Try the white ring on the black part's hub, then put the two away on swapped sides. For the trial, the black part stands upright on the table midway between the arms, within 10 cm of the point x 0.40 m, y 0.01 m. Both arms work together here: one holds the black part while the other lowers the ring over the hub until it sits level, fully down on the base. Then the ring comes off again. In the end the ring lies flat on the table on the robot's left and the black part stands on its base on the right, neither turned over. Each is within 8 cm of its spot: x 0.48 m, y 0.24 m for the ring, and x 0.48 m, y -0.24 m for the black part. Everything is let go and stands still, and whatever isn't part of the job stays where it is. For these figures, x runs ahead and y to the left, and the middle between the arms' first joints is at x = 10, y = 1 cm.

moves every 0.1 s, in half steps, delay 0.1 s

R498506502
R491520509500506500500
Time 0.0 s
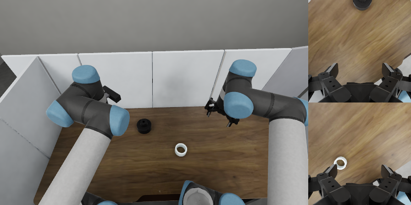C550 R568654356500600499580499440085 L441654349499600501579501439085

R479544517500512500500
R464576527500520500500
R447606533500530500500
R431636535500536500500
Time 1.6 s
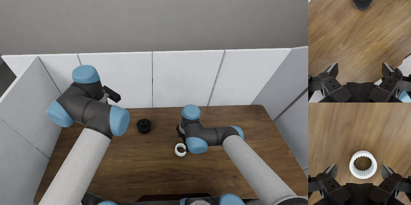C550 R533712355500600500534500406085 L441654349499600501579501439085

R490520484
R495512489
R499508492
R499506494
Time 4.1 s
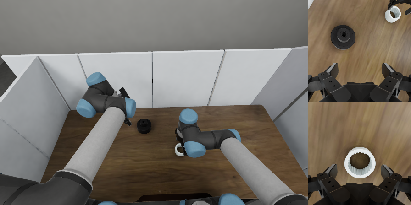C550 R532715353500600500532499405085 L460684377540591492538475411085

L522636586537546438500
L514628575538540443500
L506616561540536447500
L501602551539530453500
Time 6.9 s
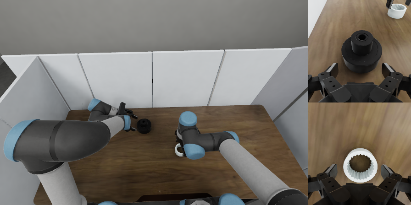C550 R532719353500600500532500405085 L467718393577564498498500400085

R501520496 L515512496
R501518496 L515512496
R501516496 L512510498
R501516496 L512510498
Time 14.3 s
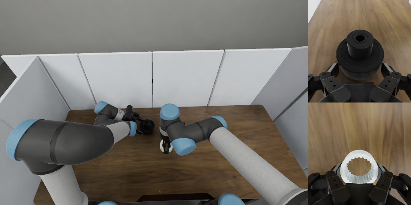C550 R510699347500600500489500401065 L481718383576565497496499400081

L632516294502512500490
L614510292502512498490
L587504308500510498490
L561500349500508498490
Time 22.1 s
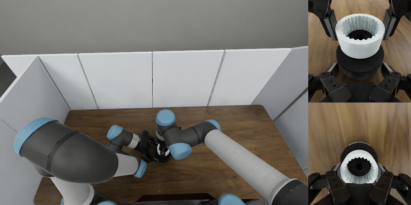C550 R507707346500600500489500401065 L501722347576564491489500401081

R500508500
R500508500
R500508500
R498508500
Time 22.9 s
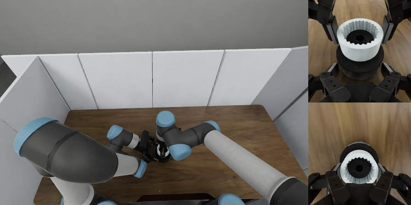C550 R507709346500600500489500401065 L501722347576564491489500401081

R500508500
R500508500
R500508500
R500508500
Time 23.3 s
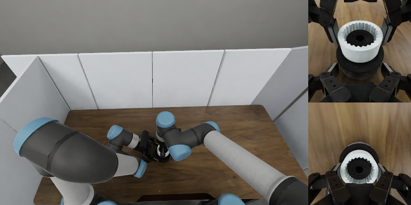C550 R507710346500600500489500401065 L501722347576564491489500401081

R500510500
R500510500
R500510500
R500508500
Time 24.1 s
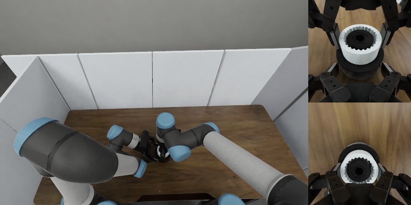C550 R507712346500600500489500401065 L501722347576564491489500401081

R500506500
R500500500
hold
R500498498
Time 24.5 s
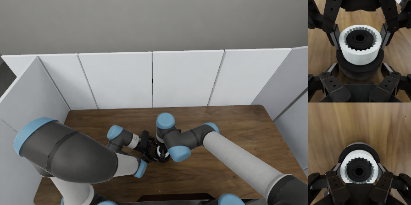C550 R507712346500600501489501401065 L501722347576564491489500401081

R500496498
R500494498
R500492498
R500492498
R500494500
R500494500
R500494502
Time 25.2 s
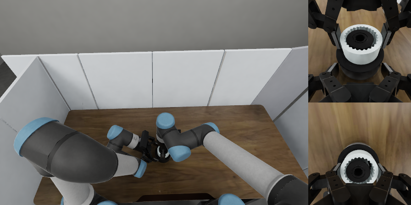C550 R507712346500600500489500401065 L501722347576564491489500401081

R500494500
R500494500
R500496500
hold
hold
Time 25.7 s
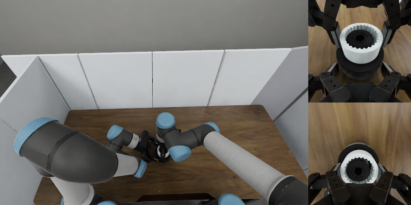C550 R507711346500600500489500401065 L501722347576564491489500401081

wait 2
R500504502
R498504502
R498506502
R498508502
R499510504
R500510502
R500512502
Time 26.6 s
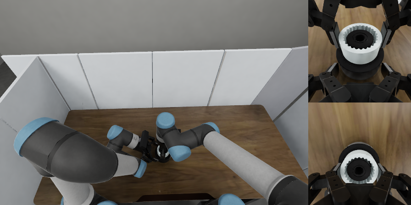C550 R507712346500600501489501401065 L501722347576564491489500401081

R500512500
R500512498
R500510498
R500510498
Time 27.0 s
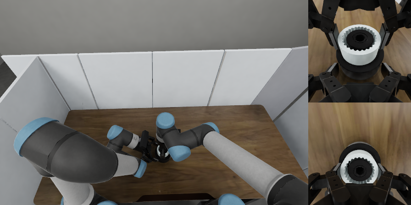C550 R506712347500600501489501401065 L501722347576564491489500401081

R500508498
R500508498
R501508496
R501508496
R501508496
R500508498
R503508496498492500490
R503508496496482499490
R503508494494474499490
R503508494492468499490
R503508494494474499490
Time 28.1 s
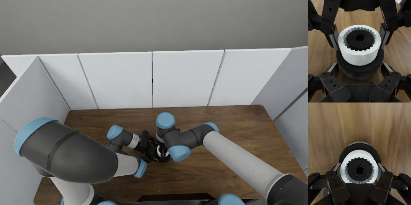C550 R506712347500600500497500400065 L501722347576564491489500401081

R503508496494482499490
R503508496496490499490
R502508498
R502508498
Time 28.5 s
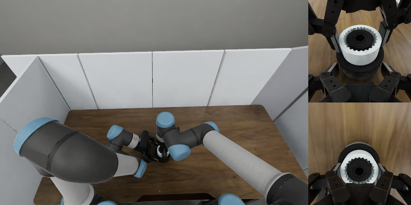C550 R506712346500600499504499400065 L501722347576564491489500401081

R502506498
R502506498
R502506498
R502506498498500500521
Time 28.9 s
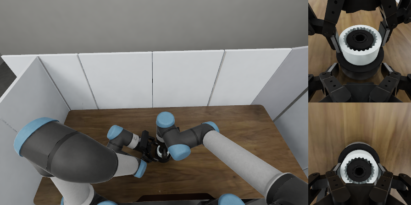C550 R507712346500600499505499400065 L501722347576564491489500401081

R502506498498500500521
R500506498498500500521
R500504498498500500521
R533478496500504500516
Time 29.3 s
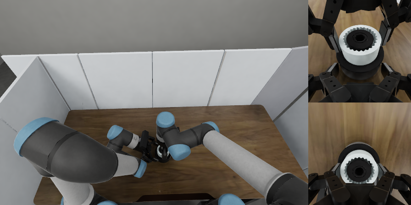C550 R507712346500600498505498400076 L501722347576564491489500401081

R563452497504508501500
R594432495504508501500
R616420494504506501500
R596438493
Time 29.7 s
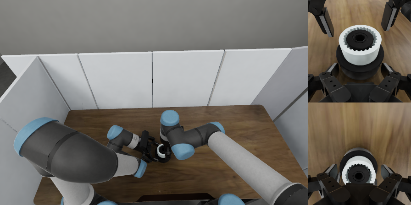C550 R512708346500600499503499400085 L501722347576564491489500401081

R568458493
R539478493
R521490495
R511498495
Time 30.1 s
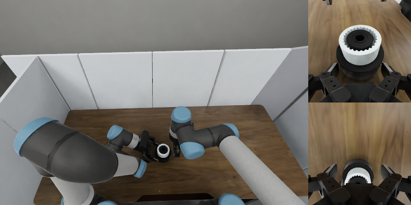C550 R522701346499600500502500400085 L501722347576564491489500401081

R506500497
R502502498
hold
hold
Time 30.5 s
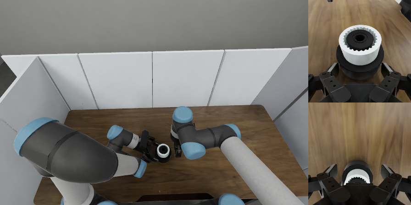C550 R523701345500600500502500400085 L501722347576564491489500401081

hold
L500502498500498500514
L500502498
hold
hold
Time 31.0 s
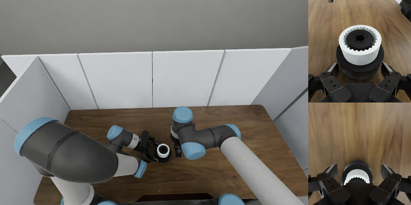C550 R523701345500600500502500400085 L501722347577564492489500401081

L500478500
L500452500
L529432496
L559420494
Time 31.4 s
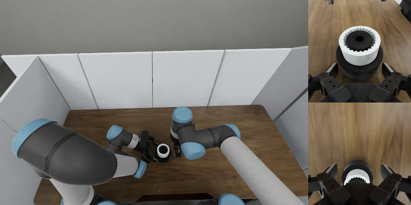C550 R523701345500600500502500400085 L501721347576564492490500401085

L557434494
L547452496
L531470498
L518482500
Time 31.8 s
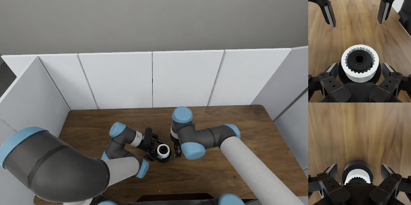C550 R523701345500600500502500400085 L507713346576564492490500401085

L510488501
L506490501
L504492501
L502494500
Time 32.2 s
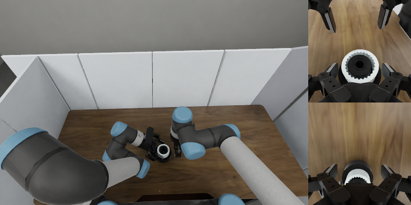C550 R523701345500600500502500400085 L508712346576564492490500401085

hold
hold
hold
hold
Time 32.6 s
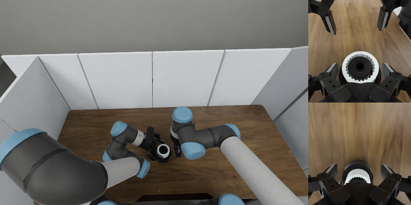C550 R523701346500600500502500400085 L508711346576564492490500401085

hold
L500502500500500502460
L500502500500500502460
L500500500500500502460
hold
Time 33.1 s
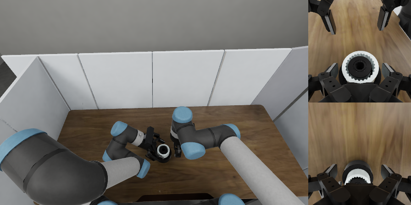C550 R523701346500600500502500400085 L508711346576564492490500401078

L500498500500502500460
L500498500500502500460
L500482500500500498460
L500466500500500498460
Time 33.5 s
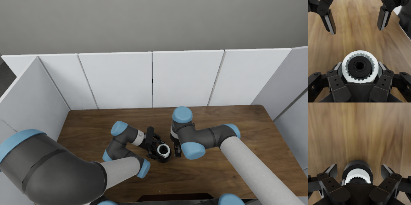C550 R523701346500600500502500400085 L508711346576565492489500401064

L500440502
L500422502
L475410509
L452406513
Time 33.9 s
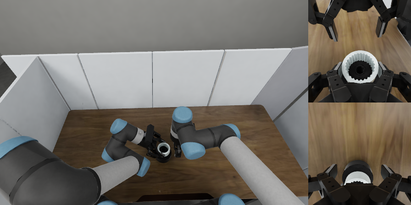C550 R523701346500600500502500400085 L508704346576564492489500401064

L452428513
L460450511
L475472507
L488486502
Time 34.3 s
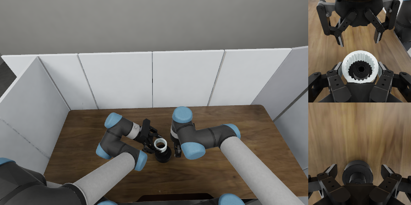C550 R523701346500600500502500400085 L503696347576564492489500401064

L494492501
L496496501
hold
hold
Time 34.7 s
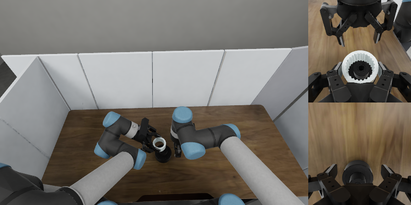C550 R523701346500600500502500400085 L502695348576564492489500401064

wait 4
L491508507
L462522525500494502490
L418544549499488504490
L367566570499480504490
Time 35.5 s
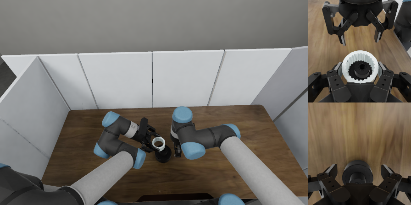C550 R523701346500600500502500400085 L499696349576564493491500400064

L317586582499474504490
L279600580500470502490
L318582560500474502490
L308584544498474500490
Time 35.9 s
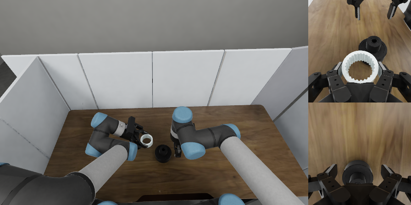C550 R523701346500600500502500400085 L478706359576565501501500400064

L313580526498474498490
L322576516499476496490
L352562506501480496490
L397544500500486498490
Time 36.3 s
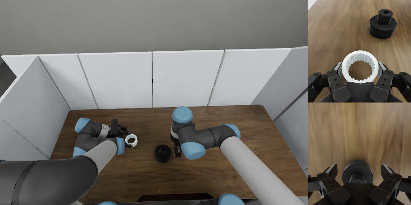C550 R523701346500600500502500400085 L459714363576565508510500401064

L438526497500492498490
L468514498
L484508498
L494504499
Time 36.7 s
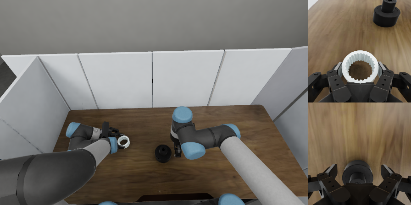C550 R523701346500600500502500400085 L449718363576564512515500401064

L498504500
hold
hold
hold
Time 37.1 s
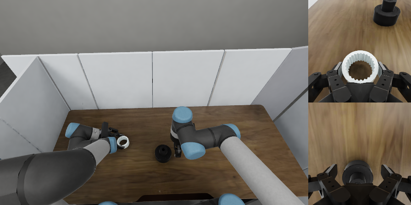C550 R523701346500600500502500400085 L449718363576564512515500401064

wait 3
R469512504
R406536507
R372550506
R386544506
R415532502
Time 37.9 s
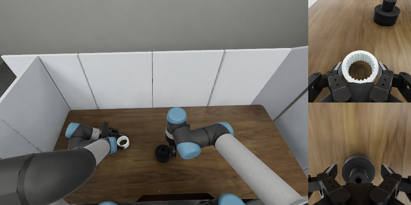C550 R515704346500600500502500400085 L449719363576564511515500401064

R449520501
R474510500
R488506500
R494502501
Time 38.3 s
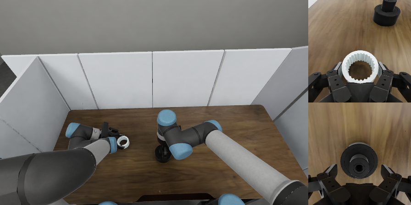C550 R507707346500600500502500400085 L449719363576564511515500401064

hold
hold
hold
hold
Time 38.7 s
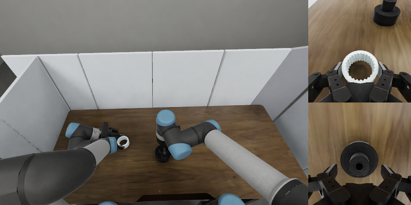C550 R506707346499600500502500400085 L449718363576564511515500401064

hold
R502504500 L498502500
R502508500 L498504500
R502512500 L498506500
R502514498 L500508500
R502516498 L500510500
R503516496 L500510498
R503516496 L498510498
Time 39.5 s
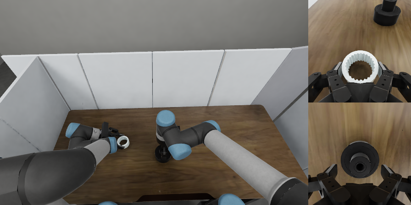C550 R506708347499600501502501400085 L449719363576564512515501401064

R503516496 L498510498
R503514496 L500510498
R501514496 L500510498
R501514496 L500510498
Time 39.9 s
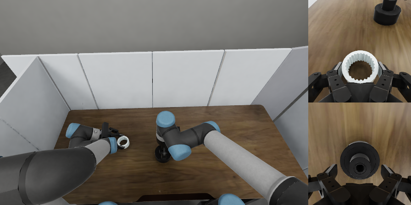C550 R506710347499600501502501400085 L449719363576564512515501401064

R501514496 L498510498
R503512496 L498510498
R503512496 L500510498
R503512496 L500510498
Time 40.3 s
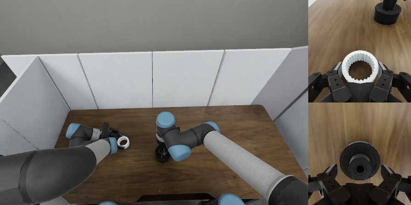C550 R506711347499600501502501400085 L449720363576564512515501401064

R503512496 L500510498
R501514496 L498510498
R501512496 L499508496
R501510496 L501508496
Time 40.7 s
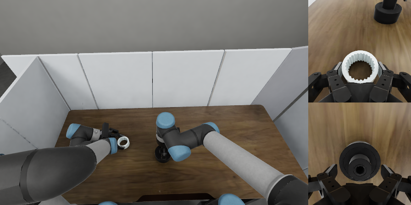C550 R506712347499600501502501400085 L449721363576564512515501401064

R503508496 L501506496
R503506496 L500506498
R503506496 L498504498
R502504498
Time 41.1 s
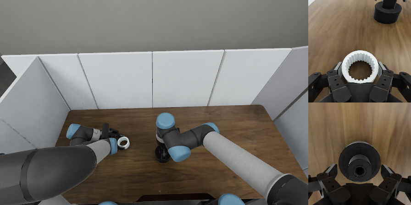C550 R506713346499600500502500400085 L449721363576564512515500401064

hold
hold
hold
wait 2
R500498502500500500460 L500500500500500500521
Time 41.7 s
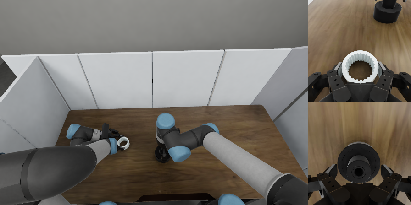C550 R506713346500600500502500400085 L449721362576564511515500401064

R500498500500500500460 L500498502500500500521
R498496500500500500460 L502498502500500500521
R498496500 L502498502500500500521
R498496500500500500460 L502496502500500500516
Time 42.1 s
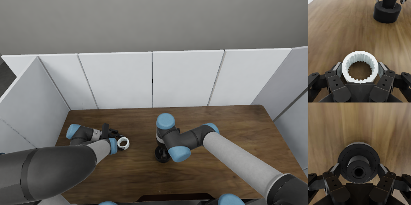C550 R507713346500600500502500400059 L449721362576564511515500401082

R498496502500500500460
R498496500500500500460 L502496500
R498496500500500500460 L500496500
R500482500500500500460 L490472499
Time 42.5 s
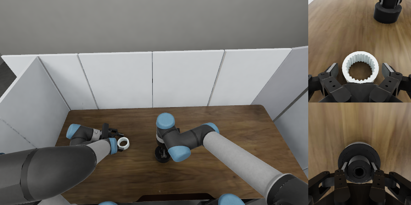C550 R506713346500600500502500400042 L449721362576564511515500401084

R500470500500500500460 L480450497
R513450506500500500460 L460420494
R525436512 L445398492
R525444512 L451414491
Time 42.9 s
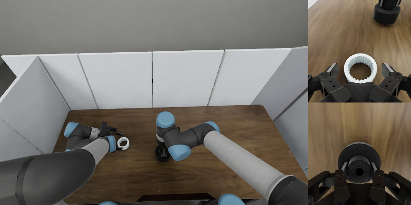C550 R507710346500600499502500400042 L447716362576564511515499401084

R521458509 L463438493
R513474506 L477462495
R508486503 L488482496
R504492503 L492492499
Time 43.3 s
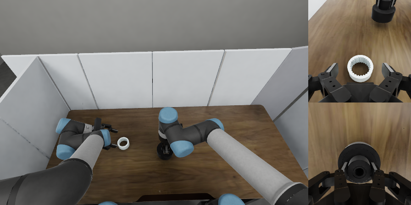C550 R509705347500600499502499400042 L442707362576564511515499401084

R502496502 L496496499
hold
hold
hold
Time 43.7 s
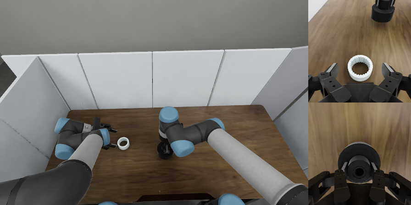C550 R510704347500600500502500400042 L442707361576564511515500401084

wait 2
R511502510
R542506534
R588512565
R642520595
R696526612
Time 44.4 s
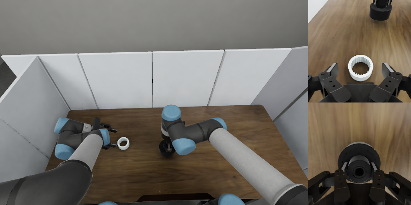C550 R516704353500600500502500400042 L441707362576564512515500401084

R739532614
R696528584
R708530569
R705530549
